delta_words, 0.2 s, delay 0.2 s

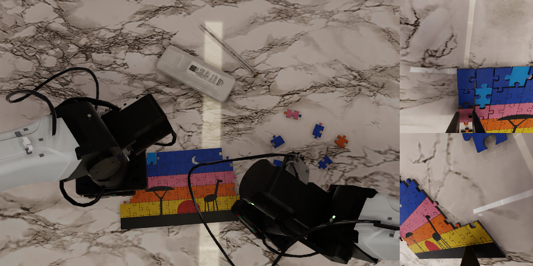R 81 843 155, -44 87 21, 69 47 -55, 0. L -109 843 198, 7 100 0, 99 -7 9, 13. Camera 859, 2 95 32, 100 -2 0

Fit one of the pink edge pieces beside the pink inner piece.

R right 10 down 6 away 2 cw 1 tipright 2 L right 1 up 1 tipaway 0 open 13
